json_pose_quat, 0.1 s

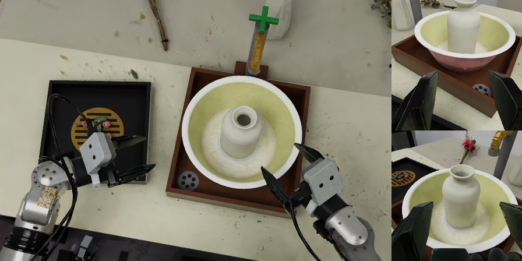R 317 -86 168, 68 68 -26, 71 -71 0, 69. L 297 153 130, 51 -83 -22, -85 -53 3, 48. Camera 65 19 941, 34 6 -94, 18 -98 0
{"right": {"position": [0.317, -0.086, 0.168], "rotation": [0.231, -0.733, -0.307, -0.561], "gripper": 0.069}, "left": {"position": [0.297, 0.153, 0.130], "rotation": [0.314, 0.688, -0.368, 0.540], "gripper": 0.048}}

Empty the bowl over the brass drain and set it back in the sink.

{"right": {"position": [0.314, -0.085, 0.167], "rotation": [0.240, -0.735, -0.306, -0.556], "gripper": 0.070}, "left": {"position": [0.298, 0.153, 0.130], "gripper": 0.049}}
